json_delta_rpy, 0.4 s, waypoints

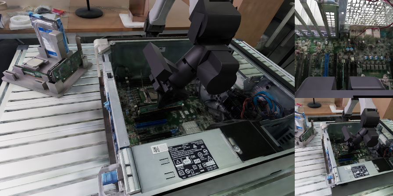R 404 136 57, 25 -50 -83, -84 -54 7, 0. Camera 723 143 398, -69 -11 -71, -27 96 11

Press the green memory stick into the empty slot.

{"arm": {"position": {"x": 0.7, "y": 0.2, "z": -2.5}, "rotation": {"roll": -0.1, "pitch": 0.0, "yaw": 0.0}, "grip": 0.00}}
